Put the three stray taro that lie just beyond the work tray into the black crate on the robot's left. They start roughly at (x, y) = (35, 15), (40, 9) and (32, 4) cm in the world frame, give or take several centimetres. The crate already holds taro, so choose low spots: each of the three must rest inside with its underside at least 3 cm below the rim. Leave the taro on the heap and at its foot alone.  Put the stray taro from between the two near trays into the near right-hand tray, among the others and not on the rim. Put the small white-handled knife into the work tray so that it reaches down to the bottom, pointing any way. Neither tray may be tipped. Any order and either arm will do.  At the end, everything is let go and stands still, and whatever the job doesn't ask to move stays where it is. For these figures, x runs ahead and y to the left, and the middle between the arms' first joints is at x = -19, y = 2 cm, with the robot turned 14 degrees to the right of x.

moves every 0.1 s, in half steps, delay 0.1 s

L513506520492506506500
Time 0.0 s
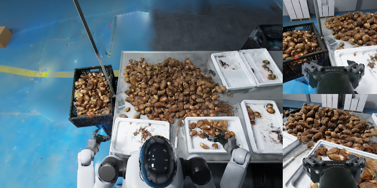C560 R628818350470558575593499537102e603786218 L423816353519558579597501477102e422769205

L528512539483512511500
L541508557481516512489e320446601
L544512560480516513489e269364643
L531522534481516515492
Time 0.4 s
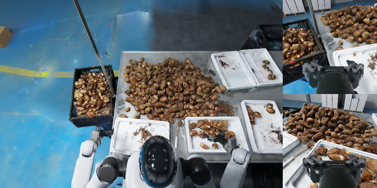C560 R628818350470558575593499537102e603786218 L429817362520568571595504470097e401764219

L527522535481516515491
L531522547477514513493e394386687
L523514543483514513495
L519516541483512513492
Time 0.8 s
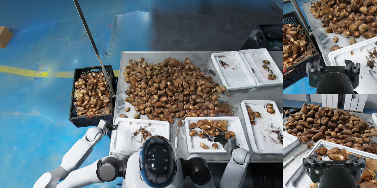C560 R628818350470558575593499537102e603786218 L436821372520580557590507457085e373739256

L526520550478514514493
L519510548485512514495
L515514549485510514492
L527520552478514514493
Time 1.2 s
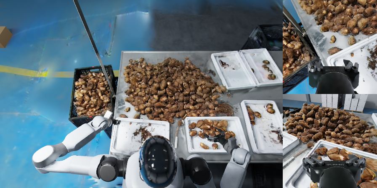C560 R628818350470558575593499537102e603786218 L442824379518587545586508450078e371725283

L518512549485512514495
L515514549485510514492e561422622
L526520550478512514493e589412641
L516506556485512514495
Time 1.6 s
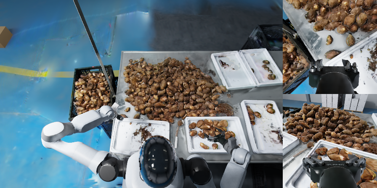C560 R628818350470558575593499537102e603786218 L450828389513595528579507438067e383708314

L512510554484510512492
L522520551480512513493
L517510555487510513495e616446588
L505510546489506511493e605462568
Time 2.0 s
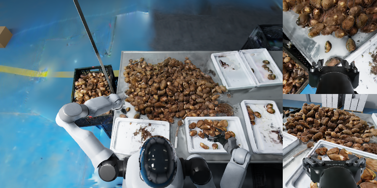C560 R628818350470558575593499537102e603786218 L456830399508599515572505431060e403697334

L505510539489508511494
L510504543492508509495
L506508531490504507500e579488537
L504504525495504506500e575484528
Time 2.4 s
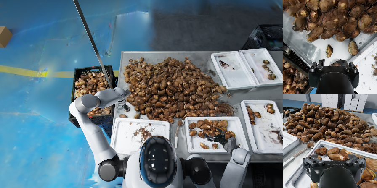C560 R628818350470558575593499537102e603786218 L459831404504600507569503427054e419693344

L500504523496504505500
L499504516496502505500
L499504516496502505500e555494516
L504504512495502504500e565488516
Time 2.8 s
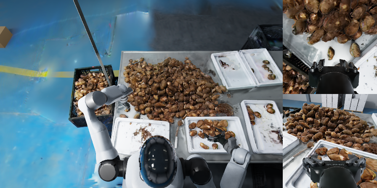C560 R628818350470558575593499537102e603786218 L460832407501600504567502425053e430692348

L499500516496502505500
L499500518498502504500
L497502510e530498507
L497502502e525494503
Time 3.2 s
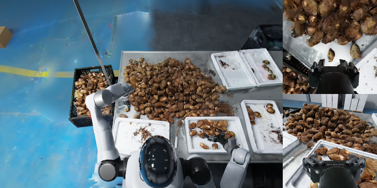C560 R628818350470558575593499537102e603786218 L461833409499600501565502424053e439692351

L494500502
L497498502
hold
hold
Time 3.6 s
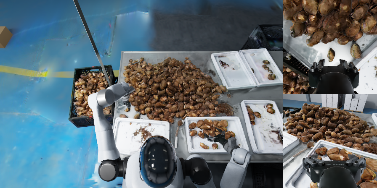C560 R628818350470558575593499537102e603786218 L461833410498600501565502424053e442692351

L499514506
L500530507
L500550503
L498560501e522540519
L500554500e522536516
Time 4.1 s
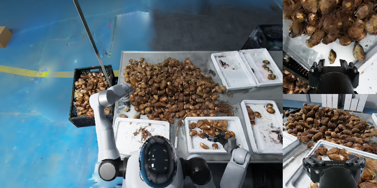C560 R628818350470558575593499537102e603786218 L461840411498600501565502424053e442696353

L497546500
L497534502
L498526501
L498512501500502500460
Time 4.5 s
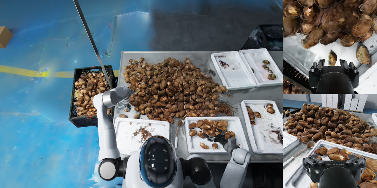C560 R628818350470558575593499537102e603786218 L461848411498600501565502424053e445702356

L500504500500502500460
L500502500500500500460
L500502500500500500467
L499502498500500500467
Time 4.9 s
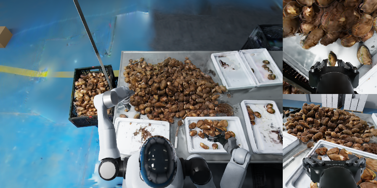C560 R628818350470558575593499537102e603786218 L461849411498600501565502424035e445702356

L499502498500500500467
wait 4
L496482501500504503490
L491462502498506504490
L474424505498512507490
L456402509499516508490
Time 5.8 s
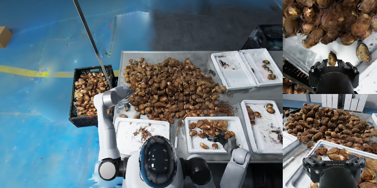C560 R628818350470558575593499537102e603786218 L459844411496600500562502421035e445699355

L420420511499518511490
L394452506499520511490
L374482504499518511490
L374494506499516511490
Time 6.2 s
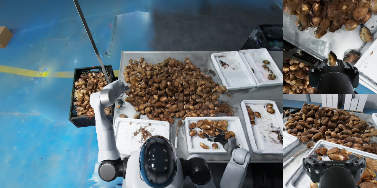C560 R628818350470558575593499537102e603786218 L442831413489599500549505413035e443690351

L375500508497518512490
L373502509499518511490e451518495
L371502509499518511490e442520494
L375504508497516510490
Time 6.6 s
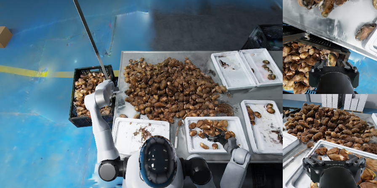C560 R628818350470558575593499537102e603786218 L415831414480598500535508407035e436692350

L378502508499518511490
L372500511499518511490
L371502509499518511490
L371500509500518513490e454532493
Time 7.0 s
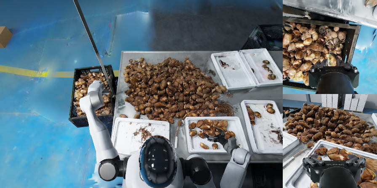C560 R628818350470558575593499537102e603786218 L390832415473596502521508403035e428698350

L376516510499516511490e451546495
L385534511500512507490
L423568509501506504490
L452592509
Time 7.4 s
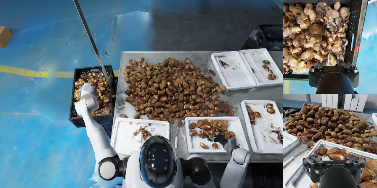C560 R628818350470558575593499537102e603786218 L367838416467594504510508401035e420708349

L482592506
L493576508
L497548512
L499534508
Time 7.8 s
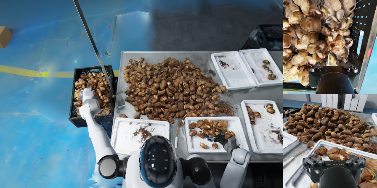C560 R628818350470558575593499537102e603786218 L363856416467594504510507401035e419724352

L499514508
L500500507
L502496506
L502498506
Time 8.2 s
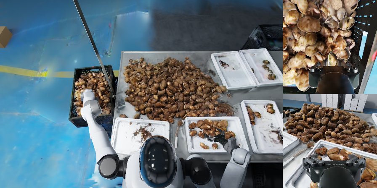C560 R628818350470558575593499537102e603786218 L362860416466594504510508401035e419729352

L502498506
L502496506
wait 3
L502506499
L500510500
L500514500
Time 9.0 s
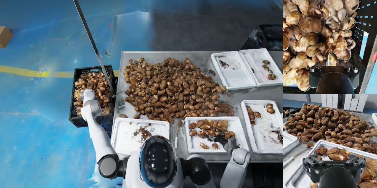C560 R628818350470558575593499537102e603786218 L363860417467594504510508401035e419729352

L498514501
L498514501
L498512501
L500512500
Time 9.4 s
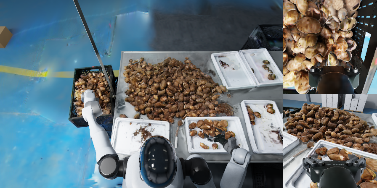C560 R628818350470558575593499537102e603786218 L363863417466594504510508401035e420732352

L501514502
L500500500
L500500500
hold
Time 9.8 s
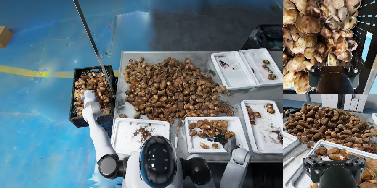C560 R628818350470558575593499537102e603786218 L362863417466594504510508401035e420733352

hold
hold
L500500500500500500515
L500500500500500500515
L500500500500500500513
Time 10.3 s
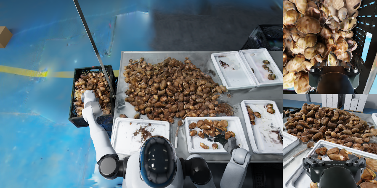C560 R628818350470558575593499537102e603786218 L363863417466594504510508401044e420733352

L499500498500500500505
hold
hold
hold
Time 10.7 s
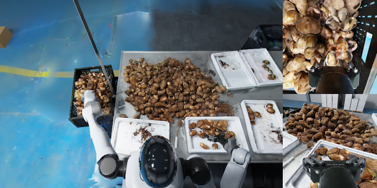C560 R628818350470558575593499537102e603786218 L363863417466594505510508401048e419732352

L500480500499496498500
L500460500499492498500
L500422503501486494500
L502396499501482492500
L522388496501480492500
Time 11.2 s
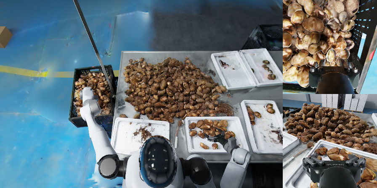C560 R628818350470558575593499537102e603786218 L363853417469595502517507402049e418725351

L550396489500480490500
L589436482499480488500
L613468476498480491500
L629494471497482490500e504456489
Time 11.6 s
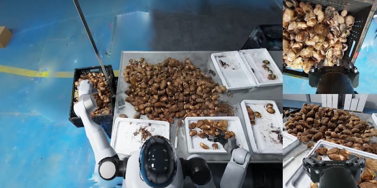C560 R628818350470558575593499537102e603786218 L374834415475597498533507406049e418707348

L630500473499482488500e499466488
L629500474499482488505
L626500474497482490505
L629498477499482488505
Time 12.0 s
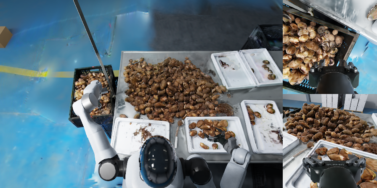C560 R628818350470558575593499537102e603786218 L403834409484598494548502412052e420699347

L626498476500482490500
L626498476500482490500
L626496476499482488500
L623496476497482490500e545478509
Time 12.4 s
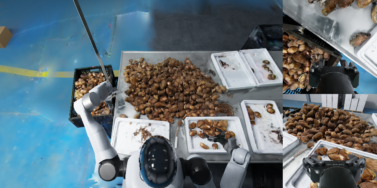C560 R628818350470558575593499537102e603786218 L428834405492599492561498421055e424695347

L626496476498482491500e554476511
L619496477500482493506
L616498474498480491506
L617498475498482491506e573474509
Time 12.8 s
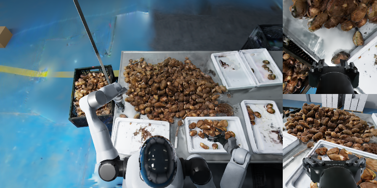C560 R628818350470558575593499537102e603786218 L451833401500600491571494430058e432692349

L614496478500484493500
L591498480501486494500
L581498481498488494500e544488501
L562496485499490496500e544488501
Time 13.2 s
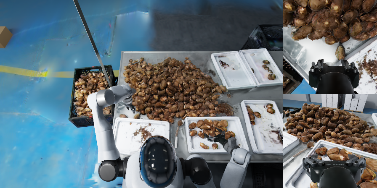C560 R628818350470558575593499537102e603786218 L473833397507599491579489439062e442689350

L545498493502494499500
L519500495
L508500497
hold
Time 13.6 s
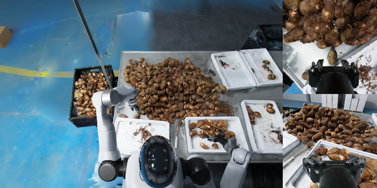C560 R628818350470558575593499537102e603786218 L481833395509599492581488442062e448688350

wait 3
L503514500500508500500
L508528501500516500500
L513546497499512498500
L513556497499508498500
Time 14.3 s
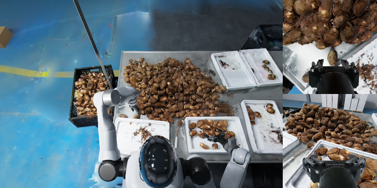C560 R628818350470558575593499537102e603786218 L482837395508599491577488437062e449691352

L508552497
L508544497
L504530502
L504522499
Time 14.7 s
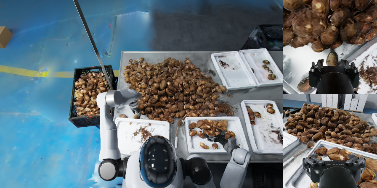C560 R628818350470558575593499537102e603786218 L483847394508599490575487435062e451697355

L504510502503500500460
L504504502502500499460
L503502498500500500460
L501500502500500500460
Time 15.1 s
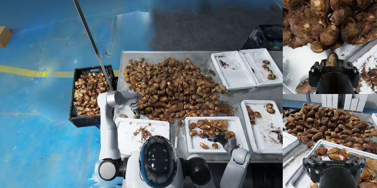C560 R628818350470558575593499537102e603786218 L483849394508599491575488435042e451699355

L501500502500500500460
L502500499500500500460
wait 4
L497480510498504501490
L492460519500508503490
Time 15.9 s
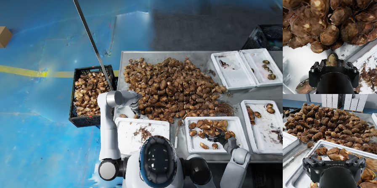C560 R628818350470558575593499537102e603786218 L483848394508599490575487435042e451698355

L473428544505516506490
L453406554505522509490
L418426554505524509490
L389456545505524509490
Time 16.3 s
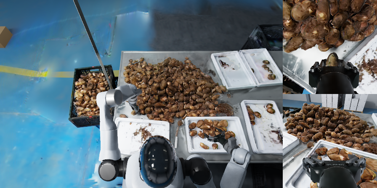C560 R628818350470558575593499537102e603786218 L477834401502600491565491425042e451692353

L367486527503522510490
L366496523505522509490
L368502519502524509490
L365502518502524509490
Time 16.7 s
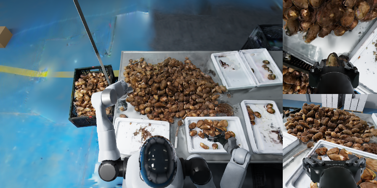C560 R628818350470558575593499537102e603786218 L448831407493600493548497412042e444690351

L367502521503524510490e445512494
L364504517503522510490e437516493
L372506518503522508490
L368504519502524509490
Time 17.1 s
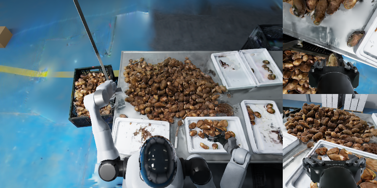C560 R628818350470558575593499537102e603786218 L422832411486599498531502405042e434692350

L364504517503524510490
L363504519503524510490e447522490
L375528515502518509490e448544497
L387554517502512506490
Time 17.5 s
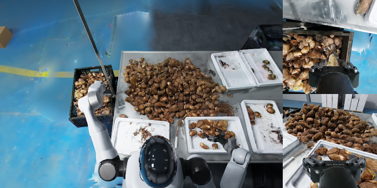C560 R628818350470558575593499537102e603786218 L398834414480598501515504401042e427697349

L430588511502508503490
L460608508
L488604501
L494586505
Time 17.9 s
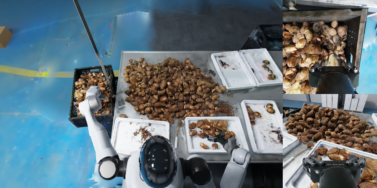C560 R628818350470558575593499537102e603786218 L386855414478598502510505401042e422714352

L495556509
L498538507e496542501
L496516505e493522498
L496502505
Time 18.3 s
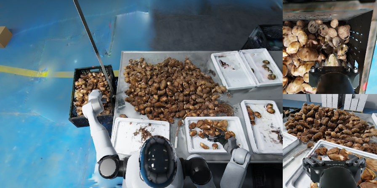C560 R628818350470558575593499537102e603786218 L387864415478598503510505401042e423724353

L495498504
L496498501
L494498502
L496500501
hold
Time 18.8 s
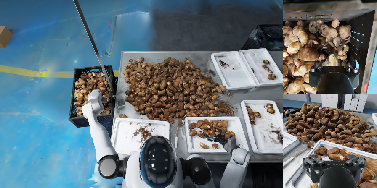C560 R628818350470558575593499537102e603786218 L386864416478598504510506401042e422724353

hold
hold
L499506498
L500510500
L500514500
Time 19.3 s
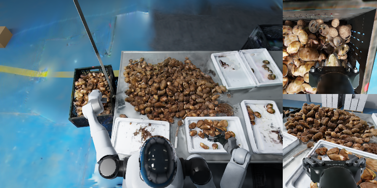C560 R628818350470558575593499537102e603786218 L386865416478598503510506401042e422725353

L500512503
L501514502
L500500500
L500500500500500500461
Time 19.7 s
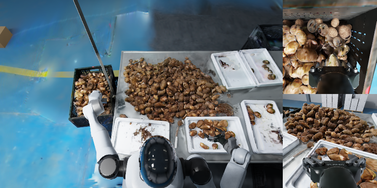C560 R628818350470558575593499537102e603786218 L386867415478598503510505401040e422727353

L503502500500500500462
L500502500500500500462
hold
hold
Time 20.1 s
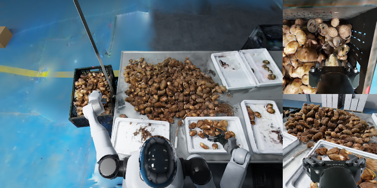C560 R628818350470558575593499537102e603786218 L386867415478598503510506401040e422727353

L501500502500500500517
L501500502500500500517
L501500502500500500514
L503500500500500500505
hold
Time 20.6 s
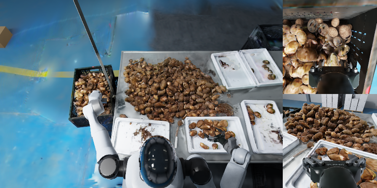C560 R628818350470558575593499537102e603786218 L386867415478597503510506401055e423726353

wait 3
L500478500496504498500
L500458497493506498500
L498416504490510497500
L498390501486514495500
